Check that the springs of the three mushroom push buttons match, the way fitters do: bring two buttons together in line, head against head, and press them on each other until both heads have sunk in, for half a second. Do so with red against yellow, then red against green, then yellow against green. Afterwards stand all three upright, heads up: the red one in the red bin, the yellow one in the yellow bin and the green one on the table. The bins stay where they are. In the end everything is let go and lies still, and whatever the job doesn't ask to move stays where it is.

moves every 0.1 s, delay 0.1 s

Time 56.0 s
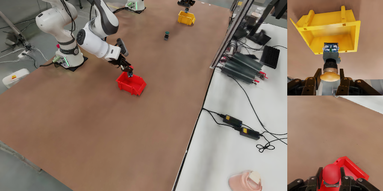C553 R491674434562574526536503407037e389548480 L624676671534574559414500550038e530556698

R499500494 L502501502502500499490
R500502497500500498490 L502499501
R501505499
R500507500499499499490
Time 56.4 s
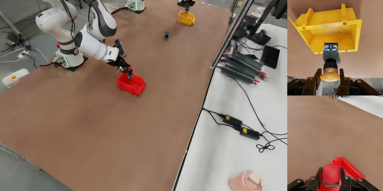C553 R491674432565572526536501407037e390548479 L625677672535572560414500551038e531556697

R500504499
hold
hold
hold
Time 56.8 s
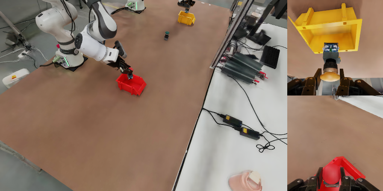C553 R491676432565572526537500407037e391548478 L625677672535572560414500550038e531556697

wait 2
R499509500500501501490 L500508500
R498517500500500503490 L499517500
R497527501499500504490 L499527500
R499529500499500503490 L499530500501500501490
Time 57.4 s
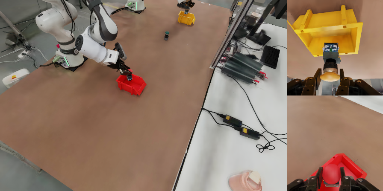C553 R490681432563574525537501407037e394549477 L624681672535572560414499550038e533558696

R500530500499500503490 L499530500
R501530499499500503490 L501529498
R503525499 L501526498
R503521500 L501523500
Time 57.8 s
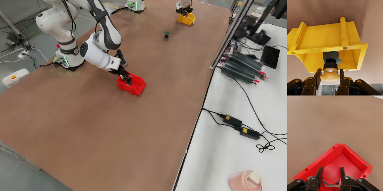C553 R489693432559577525536502407037e402552472 L624694672534571561414498550038e538563691

R501515499 L501517500
R501511499 L501513499
R501506499 L501507499
R501505500 L500504499
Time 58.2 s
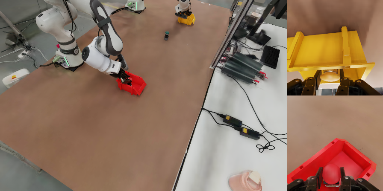C553 R489699432559577524536501407037e407554469 L624701672534571561414498550038e541566689

R501503500 L500503499
L500502499
R501501500500500500517 L500502499499500500516
R501501500500500500517 L500502500499500500516
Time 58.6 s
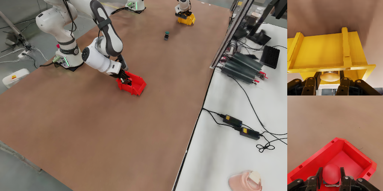C553 R489700432560577524536501407037e408555469 L624701672534571561414498550038e541566688

R501501500500500500517 L500502500499500500516
R500501500500499500511 L499501500500500500510
hold
hold
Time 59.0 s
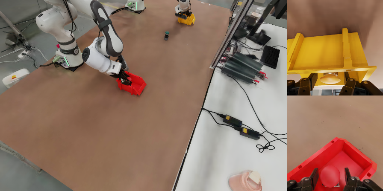C553 R489700432559577524537501407054e408555468 L624701672534572561414498550054e541566688

R498492499 L498492498
R495484498 L497484495
R490469497 L494470490
R486461498 L491462489
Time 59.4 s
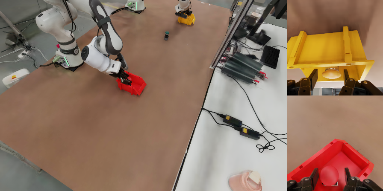C553 R489696431559577524537501407054e404553470 L624697670535571561414499551053e539565689

R486458497501500500504 L490459489500500501505
R487459498501500501505 L491460491500499501505
R489467499500500501509 L493468493500499501509
R491472500500500500505 L495474494500500501505
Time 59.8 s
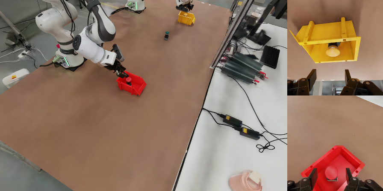C553 R484679429560577524536501407059e390548478 L621681666534572561414499550059e532559693

R494485500501500500508 L496486496500500501509
R496493500501499501505 L497493499500500501505
R498499500500499501505 L498499500500500501505
hold
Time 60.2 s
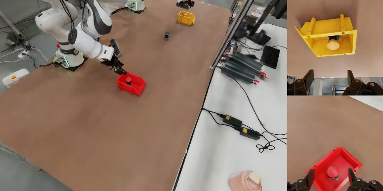C553 R482673429559577524537501407069e384547482 L620675665534572561414498551069e530557695

hold
hold
hold
hold
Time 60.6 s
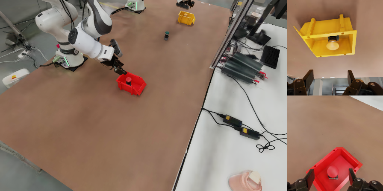C553 R482673429559577524537501407069e384547482 L620675664534572561414498550069e530557695

hold
hold
hold
hold
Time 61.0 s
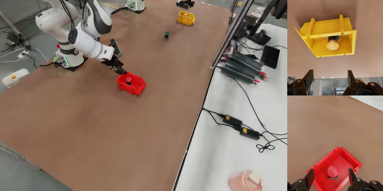C553 R482673429559577524537501407069e384547482 L620675665534572561414498550069e530557695

hold
hold
hold
hold
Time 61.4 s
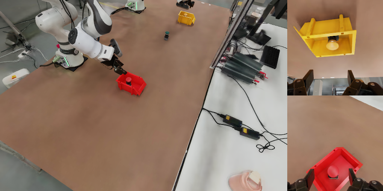C553 R482673429559577524537501407069e384547482 L620675665534572561414498550069e530557695

hold
hold
hold
hold
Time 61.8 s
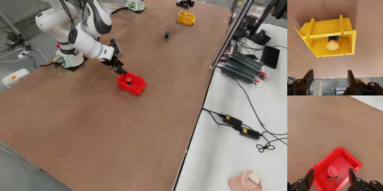C553 R482673429559577524537501407069e384547482 L620675665534572561414498550069e530557695

done
